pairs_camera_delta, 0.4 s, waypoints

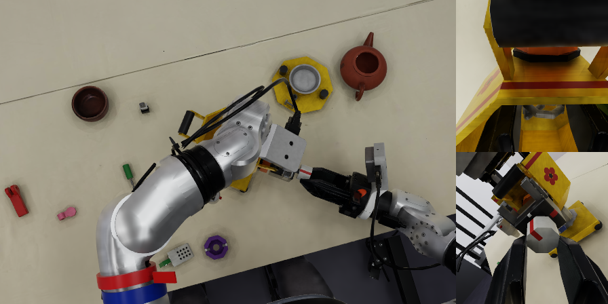R 126 41 752, -94 -34 6, 24 -51 83, 23. L 20 -4 751, 0 21 98, -35 91 -20, 33. Camera 833, 0 -21 -98

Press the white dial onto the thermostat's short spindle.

R: position x=-10 y=-3 z=+0 rotation rx=-0.1 ry=+0.0 rz=-0.2 grip=-23 | L: position x=+2 y=+1 z=+0 rotation rx=+0.0 ry=+0.5 rz=+0.6 grip=-33
